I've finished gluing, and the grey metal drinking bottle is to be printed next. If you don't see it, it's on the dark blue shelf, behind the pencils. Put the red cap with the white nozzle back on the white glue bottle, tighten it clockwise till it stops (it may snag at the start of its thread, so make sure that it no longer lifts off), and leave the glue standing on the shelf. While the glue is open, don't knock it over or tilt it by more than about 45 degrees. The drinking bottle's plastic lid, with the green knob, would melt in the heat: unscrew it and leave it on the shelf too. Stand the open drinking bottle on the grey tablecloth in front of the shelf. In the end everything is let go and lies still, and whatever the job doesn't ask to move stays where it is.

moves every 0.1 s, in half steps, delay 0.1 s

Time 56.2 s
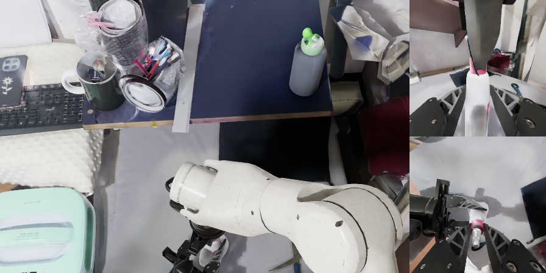C561 R491781339502600499547500588023e537666303 L493792343560512579579501439039e443771215

R489492504 L498512498
R489492504 L498512498
R489492504 L498512498
R489492504 L498512498
R489494502 L498512498
R491494503 L498512498
R491494503 L499514496
R491496503 L499514496
R491496503 L499514496
R491496503 L499514496
R491496503 L499514496
R491496503 L499514496
R491496503 L499514496
R491496503 L499514496
R491496503 L499514496
R493496503 L499514496
R493496503502500502524 L499514496
R492496501502500502524 L499514496
R502502498500500500515 L498504500
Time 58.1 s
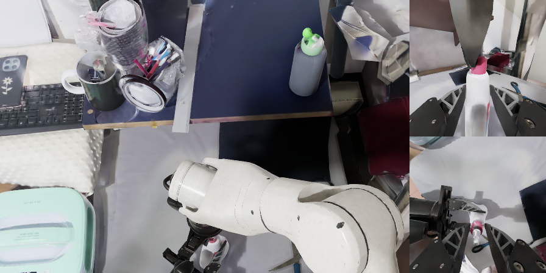C561 R489779340499600501548500588038e537666303 L493793343561514578579501439039e443771214

R509506495
R507506497
R505504497
R504504499
R502476498
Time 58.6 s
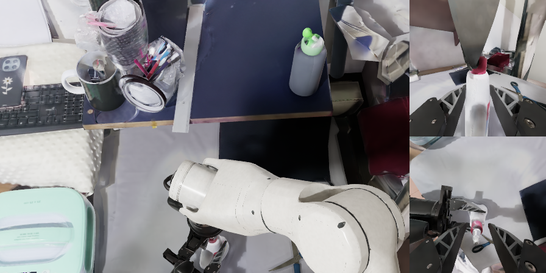C561 R490779340499600500548500588046e538665302 L493793343560514578579500439039e443771214

R502448500
R515416519513508506537
R533402534525514510537e532426428
R560404552538522516523e550422415 L499472506498502500490
R579416564547528520505 L500444512498504502490
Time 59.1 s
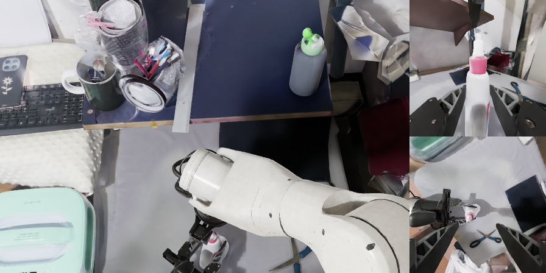C561 R494763344494599512554493584079e544655293 L493793343561515578579500439039e442771217

R589422563549532522500 L503404543497518508490
R584424558546530526500 L507382568494528511490
R583424560546526530500e605492440 L503364582498530512490
R583424560545526532500e610508447 L508368574496530512490
R582426558543524535500 L503364565496524510490
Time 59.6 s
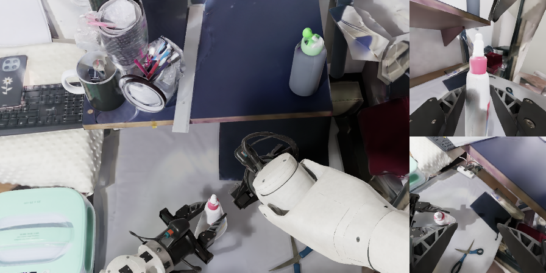C561 R515743362481580556577477559082e566647275 L494772355573528563565499424039e433778240

R582426558542522537500 L503362555497520508490
R584426558542520539500 L506360539499516506490
R584426558542518539500 L506358527501510504490
R580432558538516539500e588562480 L506358511502506500490
R574436555536512538500e581568489 L497354508e332320598
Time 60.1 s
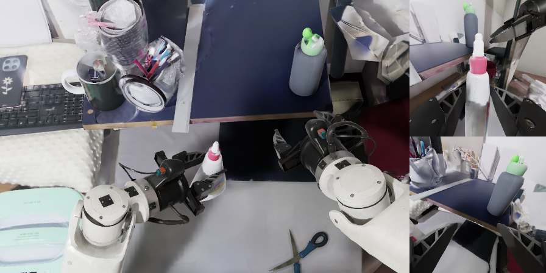C561 R533724377472547584591486538082e588654266 L495742365579532551554499416039e421772276

R558452542527510531500 L495332505e361302595
R542470527517506521500 L490320509497496506490e390294587
R518486513509502510500 L494322539502482502490e443320586
R507498505 L499334569506470499490e493358582
L513396604513458494490e539428573
